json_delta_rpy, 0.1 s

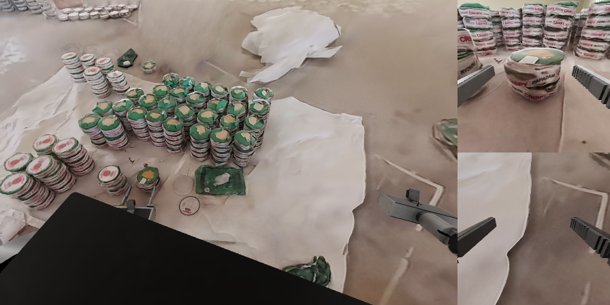R 657 -386 162, 75 1 -67, 2 -100 1, 92. L 428 511 55, 94 30 -14, 31 -95 0, 92. Base. Head 20 52. Camera 142 23 848, 58 22 -79, 34 -94 -1

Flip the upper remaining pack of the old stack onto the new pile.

{"left": {"position": {"x": 10.4, "y": 3.7, "z": -3.6}, "rotation": {"roll": 0.5, "pitch": -0.9, "yaw": 0.0}}}
